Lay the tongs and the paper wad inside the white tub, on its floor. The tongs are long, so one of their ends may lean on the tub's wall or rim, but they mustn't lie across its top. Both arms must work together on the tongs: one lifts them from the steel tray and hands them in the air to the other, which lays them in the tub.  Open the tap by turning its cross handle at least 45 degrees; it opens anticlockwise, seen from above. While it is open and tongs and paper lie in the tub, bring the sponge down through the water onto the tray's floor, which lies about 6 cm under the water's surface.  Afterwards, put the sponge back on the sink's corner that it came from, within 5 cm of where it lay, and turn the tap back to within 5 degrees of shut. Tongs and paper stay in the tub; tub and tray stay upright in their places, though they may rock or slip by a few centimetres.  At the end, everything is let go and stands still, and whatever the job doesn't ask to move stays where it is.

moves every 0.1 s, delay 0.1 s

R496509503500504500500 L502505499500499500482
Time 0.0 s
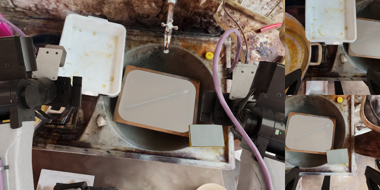C570 R552640292505588547600499491090 L451641303504589545600500492090

R491518507499508501500 L503510498500498500482
R482537514498517502500 L506520496499496500491
R477546520499525501500 L508524495501494500500
R475555525501533501500 L510530495502492500500
R477557529503539500500 L510535496503490500500
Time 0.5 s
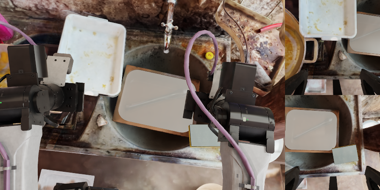C570 R542656295509592538598500478090 L454651300504591541600499493073

R479559533503543500500 L511538497503488500500
R479562536503545500500 L511540498503487500500
R478562535504545500500 L511540499504486501500
R476562533505545500500 L510540500504485501500
R477563533505543500500 L510540501505484500500
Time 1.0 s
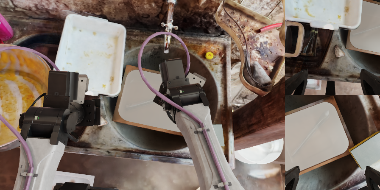C570 R529684306524594524578496438090 L461671295499593537600500502073

R477564533504542501500 L510541501505484500500
R482562538505538501462 L510540501505484500500
R484560543506535501462 L510538501505485500500
R490557543506529500480 L508532503506486500500
R494556540504525500500 L507529503505487500500
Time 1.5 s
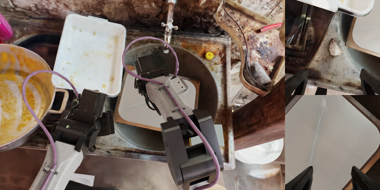C570 R521713320529595511545497411052 L466689291494593535599501515073

R498544531503519499500 L504521505505488500500
R500532523502514499500 L503515505504490500500
R502516512501509499500 L500507505504492500500
R504506505500506499500 L499503504503495500500
R505502499499504498500 L497501503502496501500
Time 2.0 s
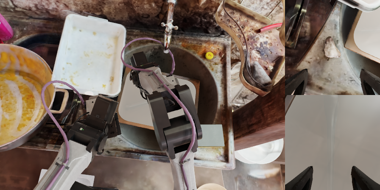C570 R518726329530595510531500405052 L468695292491593537597500523073

R505502497498502498500 L497501501502497501500
R505502497498502498500 L497502500501498502500
R505502497498501498500 L497502500
R505502497498501498500 L498501500
R505503496498501498500
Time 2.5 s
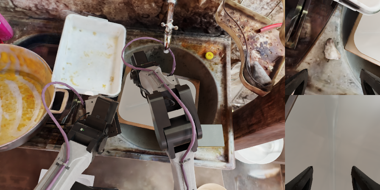C570 R519726329530595510529501404052 L468695292490592538597500525073

R504502496
R503500497
R502499499
hold
hold
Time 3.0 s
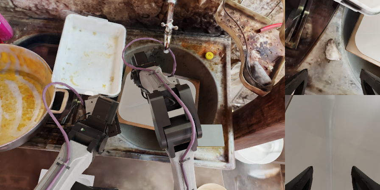C570 R520727328531595508529499404052 L467695292489592538597501526073

hold
hold
hold
R503510502 L499510503500497499500
R506521503 L499520506500494499500
R510534505 L497532511500491500500
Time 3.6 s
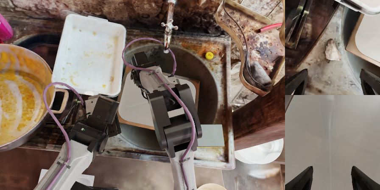C570 R520728328532595508528498404052 L467698292489592537596501527073

R512543507 L497536516502488499500
R510538506 L498528519504490499500
R507529506 L499518520506492498500
R504520506 L499509520507495498500
R504516505 L498508517506497498500
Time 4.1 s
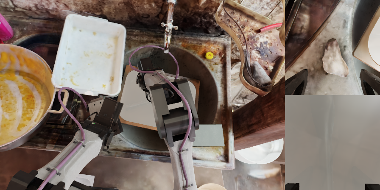C570 R524741330532595507526498404052 L467711295485593534594502535073

R503512503501498500460 L497506511504498499460
R502509500500499500460 L497503507502498499460
R501505499500498500467 L498499505502499500460
R500503500500498500485 L498499504501499500466
R500503500500499500486 L498499502500500500467
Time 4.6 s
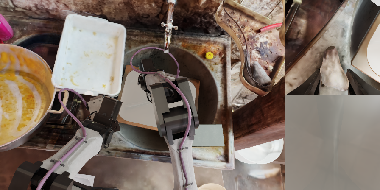C570 R525743330532594507527499404015 L467712297485592536593500537035

R500503499500499500486 L498499502500500500467
R500503499 L498499502500500500467
R500493497 L500489502
R500484493 L501478501
R500462487500499501490 L501456502
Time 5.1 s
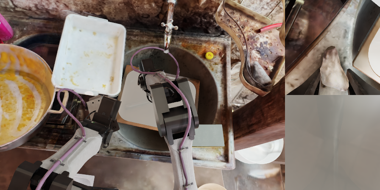C570 R525743331532594508528499404015 L466712297484592535593501538035

R499441481500498501490 L501436503
R490420480506492505490 L500425509500503501490
R480408485514486510490 L497426511497506502490
R471410485519477515490 L493453528493512505490
R461419488522471519490 L492478544492519507490
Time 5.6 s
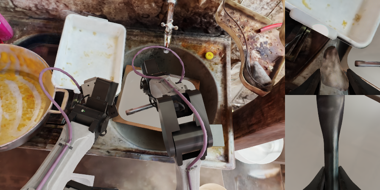C570 R525720320527595516536506407015 L466683308486589544593497536035

R459436496525466522490 L494502558491524508490
R460448503526463523490 L498508566493528507490
R461455511528462524490 L502505575498530505490
R461455517529461525490 L504501582502530503490
R463453519531462525490 L507516575503525502490
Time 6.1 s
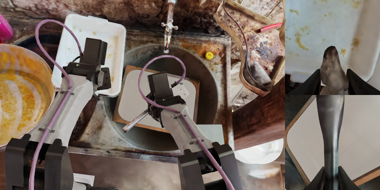C570 R516705315492591542562537431015 L461688334487592536599510511035

R462450519532462524490 L509531567502520501490
R465453517529467520490 L511539548501514500490
R468455515525472517490 L511538538502509498490
R474461513520480513490 L509524526504506497490
R480466510516486510490 L507513522506504497490
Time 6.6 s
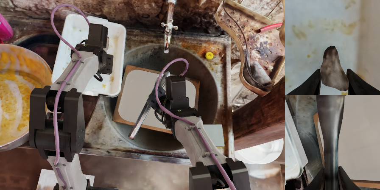C570 R509698318461576552568562461015 L462705350490593535599513495035

R484471507513491507490 L506506518506503497490
R487473506511493506490 L505507514505503497490
R489474506510494506490 L505507509503503497490
R489474506510494506490 L505506505501502498490
R491477505509496505490 L505505502500502498490
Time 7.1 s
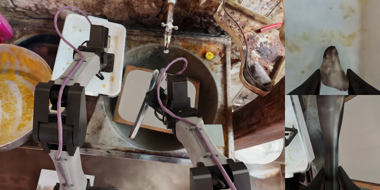C570 R506694319455571554568566468015 L463707354491591540599512495035

R494485504506497503490 L505504501
R497493501502499502490 L505504501
L505504501
L504503501
L504502501
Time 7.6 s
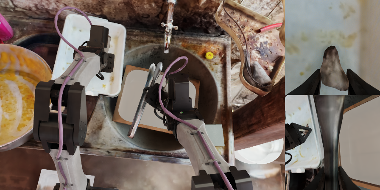C570 R505690320451567556566570474015 L463708354491592539599512494035

L503500501
L502499501
hold
hold
hold
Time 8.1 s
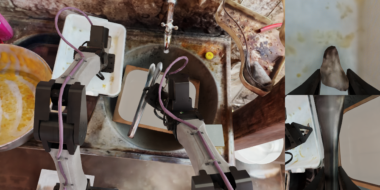C570 R505690319451567556566570474015 L464708354493592539599511494035

hold
hold
L500499500501500500527
L500499500501500500527
L499500500500500500524
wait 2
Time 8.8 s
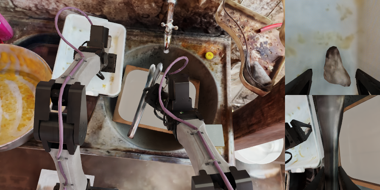C570 R505690319451567556566570473015 L464708355493591540599511494060

hold
L500490496
L500479493
L499456485
L500432480501500498500
L508418467501502490500
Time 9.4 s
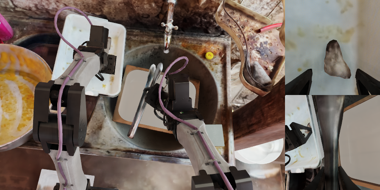C570 R505691319452567556566570473015 L463703350492593536599511493060

L517417456500505483500
L530443439495508473500
L538470425490510465500
L545495414485513460500
L551502414485514456500
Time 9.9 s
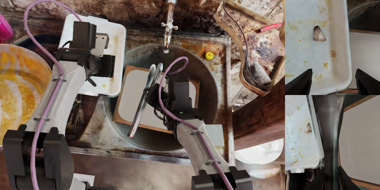C570 R505691319452567556566570473015 L472682330523591535597481485060

L553496422488514456500
L553489429491513456500
L545484447495511462500
L536483461498509469500
L523483481501506479500
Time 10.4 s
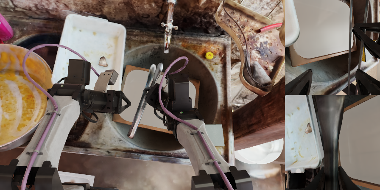C570 R505691319452567556566570473015 L488685303565574515576438480060

L514484492503503486500
L508485498503502492500
L505488498503501494500
L503490498502501496500
L503491498502501496500
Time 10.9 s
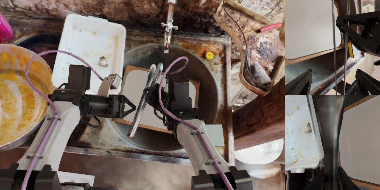C570 R505691319452567556566570473015 L491683302572568514569431478060

L502493498502500497500
L501496498
L500498499
L500500500
hold
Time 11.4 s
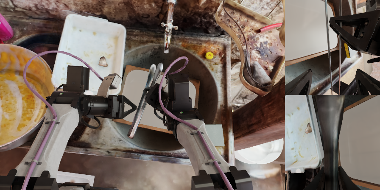C570 R505691319452567556566570473015 L492680301574566515567430476060

hold
L509507503498500501500
L518513506
L525520509497499501500
L528526510496498501500
L522525511497496502500
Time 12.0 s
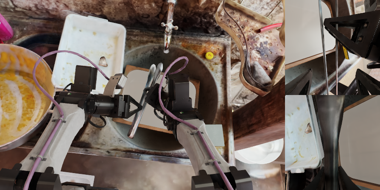C570 R505691319452567556566570473015 L498684302575565512565428476060

L518521513499496503500
L510514512500496503460
L504510510500496503460
L500508507500496503460
L501504504500498501476
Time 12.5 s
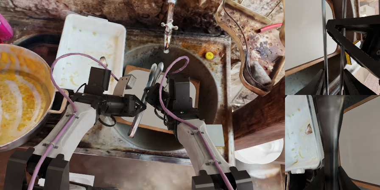C570 R505690320452567557566570473015 L502688304574566513567429478024

L501504504499498501477
L501504504499498502477
L501504504
R499501500500499500526 L500504504
R498501499500499500526 L499504503
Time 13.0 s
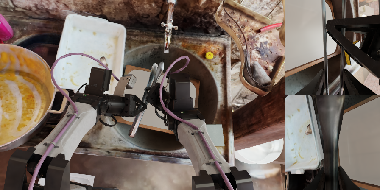C570 R506690320453567557566570473019 L503689304574565514567429478019

R497501499500499500521 L499503503499498502482
R497501499 L500499501501501500488
R498501499 L501496500502502499488
L501496500502502499488
R504495494 L501496500502502499490
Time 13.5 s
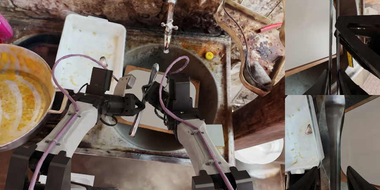C570 R505690320452567557566570473040 L502690305572568514569430482014

R509489488 L501496500502502499490
R523479475496503500540 L501496500502502499490
R536474463493507499540 L501496500
R548489457483516497531 L493494505502502504490
R551507455473523496511 L485492511502502509490
R553523456465529495506 L467489523502502520490
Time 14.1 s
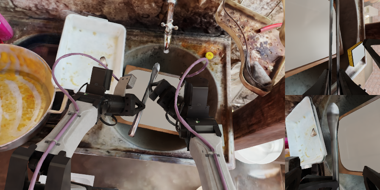C570 R517679312459569559562569463089 L502688306572568514570432477014

R557528455462533495500 L450492531502501531490
R559526454462535494500 L434496534500501541490
R559524453461536494500 L426499530498501547490
R559527452461536494500 L421501526496502550490
R558530449460537494500 L417501525496501551490
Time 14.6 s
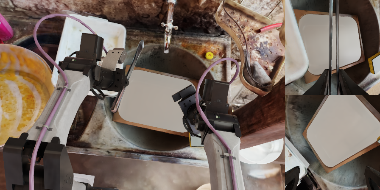C570 R538685302483590540540543419089 L484679326540589522590467471014

R555534447462535494500 L415502526495501552490
R551534448463533495500 L414501528496501552490
R541529455470526495500 L425519527496500542490
R531524461475520496500 L436536524495499531490
R518514471483512496500 L453543516495499520490
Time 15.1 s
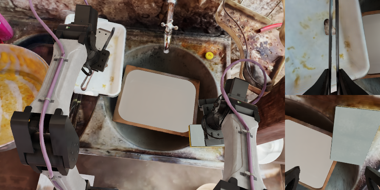C570 R556696291497599510507510401089 L460682340493597522594514469014

R511507477487507497500 L467539515497499513490
R506503482490504498500 L480527511500499509490
R505502483491503498500 L487522505500498506490
R504503483491503499500 L489522500499498505490
R504504482491503499500 L489525497498497505490
